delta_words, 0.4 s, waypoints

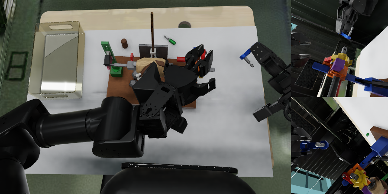R 269 644 324, -59 -3 81, -54 -73 -42, 23. L 111 575 279, 59 16 79, -79 33 52, 22. Camera 821, -6 96 29, 100 6 0

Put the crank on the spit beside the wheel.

R left 18 down 2 near 19 tipaway 22 ccw 22 tipright 13 close 23 L near 1 tipaway 0 open 1
